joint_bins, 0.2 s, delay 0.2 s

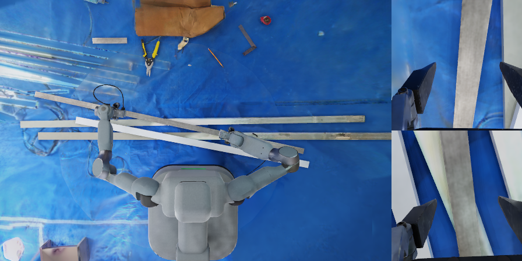R joints -10 31 -82 105 39 -41 -4, 252 -232 84, 5 10 -99, 96 -29 2, 70. L joints 43 -38 3 -59 32 -14 64, 413 498 83, 4 -5 -100, -99 14 -4, 70. Camera 387 -6 2408, -5 -1 -100, -1 -100 1

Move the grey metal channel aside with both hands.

134 136 118 126 134 128 131 174 124 126 132 132 135 123 128 174
